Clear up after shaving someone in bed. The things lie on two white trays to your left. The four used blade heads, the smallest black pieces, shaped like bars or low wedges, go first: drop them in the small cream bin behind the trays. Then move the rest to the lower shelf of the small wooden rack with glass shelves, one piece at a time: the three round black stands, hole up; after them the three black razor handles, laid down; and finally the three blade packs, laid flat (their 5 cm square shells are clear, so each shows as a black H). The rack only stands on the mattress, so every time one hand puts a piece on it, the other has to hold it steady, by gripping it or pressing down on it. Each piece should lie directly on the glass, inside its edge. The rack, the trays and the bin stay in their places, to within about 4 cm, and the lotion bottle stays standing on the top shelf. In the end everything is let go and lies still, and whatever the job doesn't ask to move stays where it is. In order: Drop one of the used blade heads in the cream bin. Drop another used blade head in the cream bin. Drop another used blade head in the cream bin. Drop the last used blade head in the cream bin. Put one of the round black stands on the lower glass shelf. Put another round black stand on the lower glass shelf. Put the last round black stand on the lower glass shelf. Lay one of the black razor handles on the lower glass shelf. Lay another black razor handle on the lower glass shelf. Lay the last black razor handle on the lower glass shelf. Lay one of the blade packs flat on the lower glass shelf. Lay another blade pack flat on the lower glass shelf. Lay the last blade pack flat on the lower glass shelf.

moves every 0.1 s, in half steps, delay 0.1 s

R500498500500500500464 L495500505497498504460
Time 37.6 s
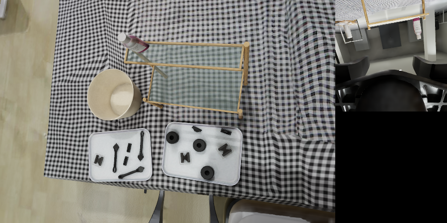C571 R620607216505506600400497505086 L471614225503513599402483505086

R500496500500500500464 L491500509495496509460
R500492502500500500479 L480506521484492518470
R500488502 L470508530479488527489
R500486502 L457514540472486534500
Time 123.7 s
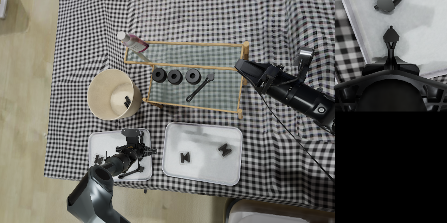C571 R496644297419501558499400500009 L395732244483597519402481506011

L545414522502514504490
L574420529502522504490
L617422531502532504490
L641420532504538503490
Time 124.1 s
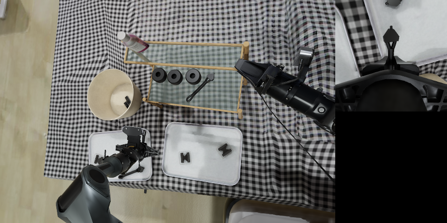C571 R496644297419501558499400500009 L404721245485597520403482515011

L655416533504542503490
L662416534504542501490
L663416530504542499490
L666418523502542498490
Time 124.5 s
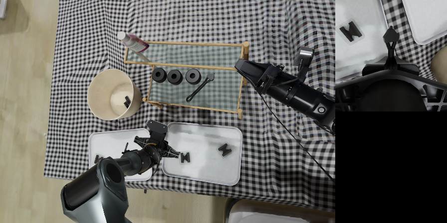C571 R496644297419501558499400500009 L433707250491597523410482541011

L666418521502542498490
L666418521501544496490
L651426515499538496490
L638434509498534496490
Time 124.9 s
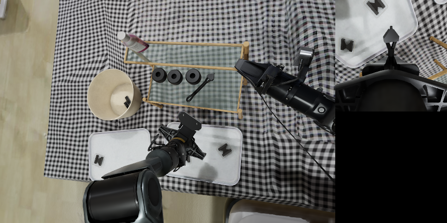C571 R496644297419501558499400500009 L456695255497596526422482559011

L602450507498526498490
L569464505500516498490
L534480502500506498490
L512490500
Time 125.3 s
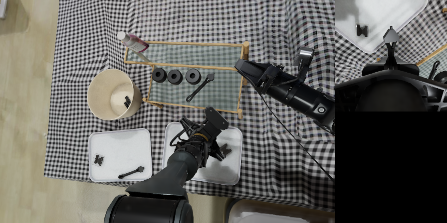C571 R496644297419501558499400500009 L471687256502597526432483571011

L504494501
L504496501
L504496501
L502496502
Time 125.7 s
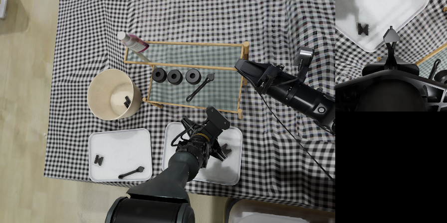C571 R496644297419501558499400500009 L472687256502597526431483571011

L502496502
L502496502
L502496502
L502496502
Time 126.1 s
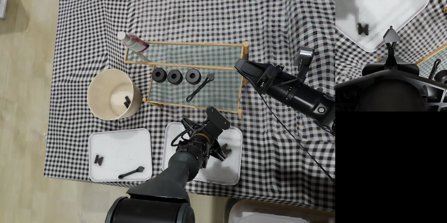C571 R496644297419501558499400500009 L472687256503597526431483571011

L502496502
L502496502
L502496502
L502496502
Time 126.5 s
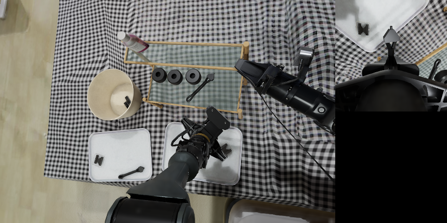C571 R496644297419501558499400500009 L472686256503597526431483571011

L502496502
hold
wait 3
L502502516500502502490
L504506532500504502490
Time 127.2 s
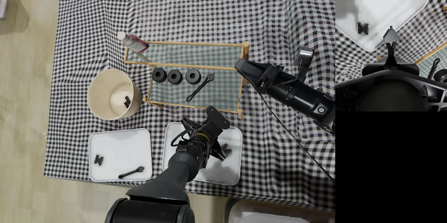C571 R496644297419501558499400500009 L472686257503597526431483571011

L506508576
L506512608500506502490
L507506630
L509502636502504500490
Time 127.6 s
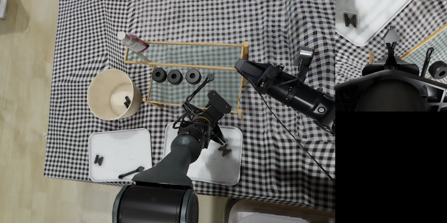C571 R496644297419501558499400500009 L473687270502596527434481572011

L507496618
L507492600
L505494568
L504496544502500500490
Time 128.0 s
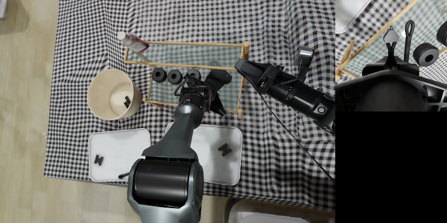C571 R496644297419501558499400500009 L474688290502596527435481573011

L503496526504500499490
L505494520508500499490
L502488518508500499514
L502486518508500499508
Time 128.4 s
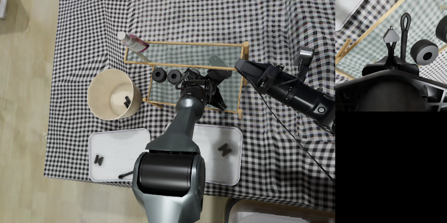C571 R496644297419501558499400500009 L474690292502596526435481573012

L502486518508500499500
L502486516508500499500
L502484516508500499500
L502486516506500499500
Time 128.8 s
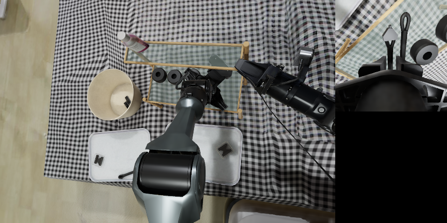C571 R496644297419501558499400500009 L474690293502596527435481573019

L502486514506500499500
L501474510
L503464506504500499500
L501460494
L500460484
L499476444
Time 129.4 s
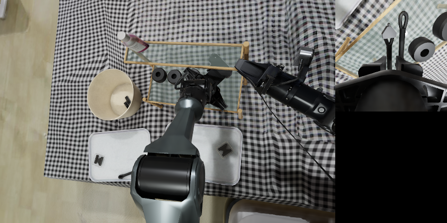C571 R496644297419501558499400500009 L474687291502596527435481573019

L497490412
L489500386504492498500
L483504379503484496500
L466512393505466491500
